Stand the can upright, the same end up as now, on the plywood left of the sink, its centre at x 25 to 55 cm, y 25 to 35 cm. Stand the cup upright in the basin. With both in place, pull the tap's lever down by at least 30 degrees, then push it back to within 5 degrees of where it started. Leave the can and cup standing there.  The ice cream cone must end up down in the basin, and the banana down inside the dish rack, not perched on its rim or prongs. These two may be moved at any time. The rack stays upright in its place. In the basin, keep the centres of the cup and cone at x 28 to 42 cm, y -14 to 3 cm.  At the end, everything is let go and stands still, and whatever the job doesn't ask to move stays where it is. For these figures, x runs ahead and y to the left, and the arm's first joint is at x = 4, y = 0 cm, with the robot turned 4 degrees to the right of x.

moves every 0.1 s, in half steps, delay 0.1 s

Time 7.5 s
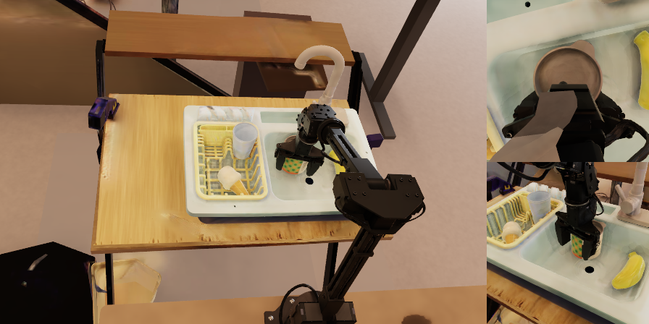C553 R557682383499600500401499513052

R503518502
R500500500
R500500500
R500506500
hold
R501504498506500499500
R502504497511500499500
R502504494525500497500
R503504490534500496500
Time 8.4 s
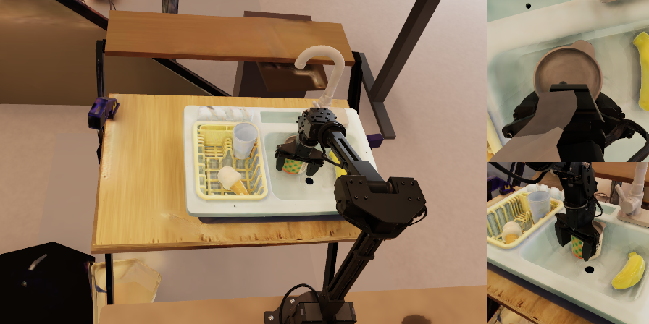C553 R557683383499600508401498513052

R501504486536500495500
R499508484535500494500
R500512487535500494500
R500516490535498494500
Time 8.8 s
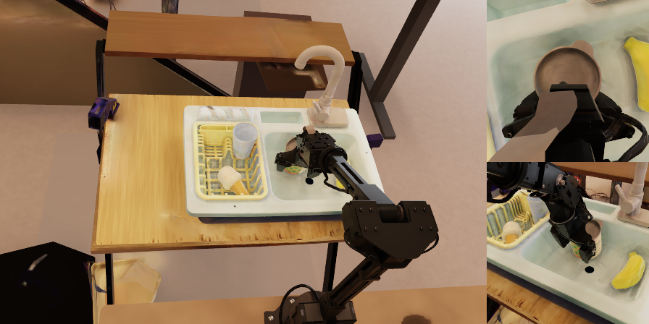C553 R558683383504593537401498514052

R501518496534498496500
R502520501532500494500
R504516508532500494500
R501510511525496494500
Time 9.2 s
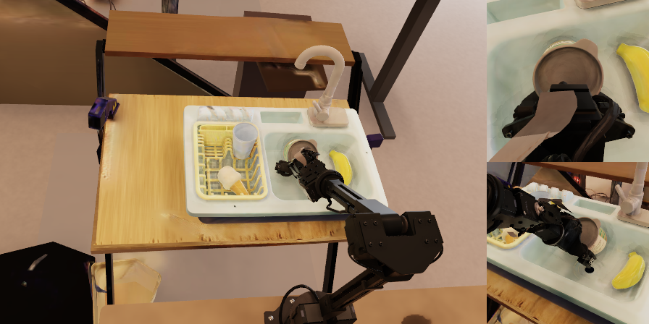C553 R559685384509579561401499516052

R500510510518496496500
R497508513515496497500
R499506517516496495500
R502494514515498494500
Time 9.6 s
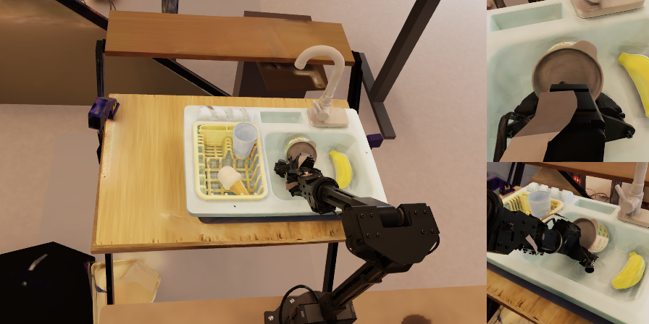C553 R559686386509568573401497515052

R501490508512498494500
R503482510515500494500
R503476512518500493500
R501468516526500495500
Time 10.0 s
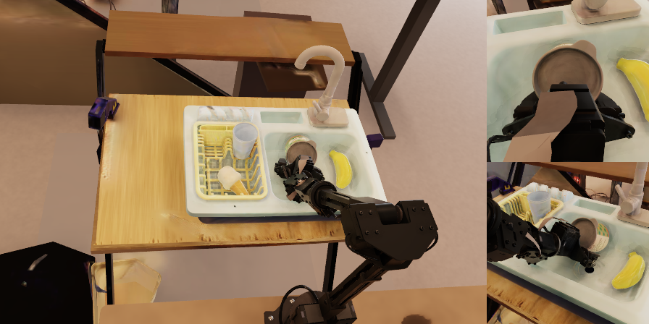C553 R559685387510562578401499514052

R502464517530500493500
R503460515536500492500
R503460510539500495500
R499464504538498494500
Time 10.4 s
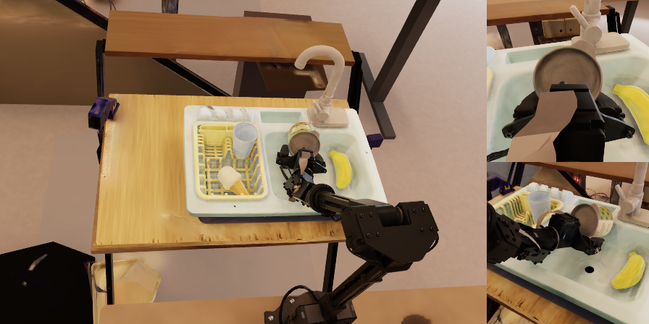C553 R559677391512541590401499514052

R500466500538500494500
R498458493539500495500
R498456486538500494500
R498456483532500494500
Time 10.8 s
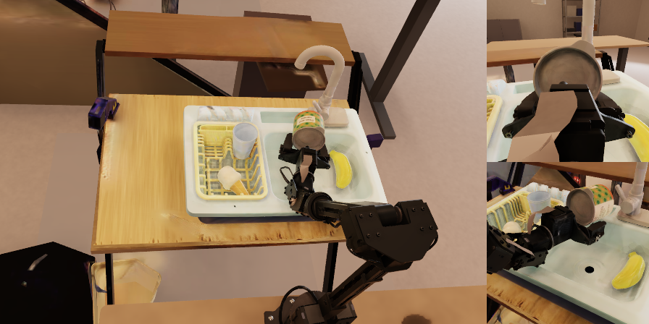C553 R560667390514513598401499514052

R497454480528500496500
R497472488516500499500
R498488496507500500500
R500496500
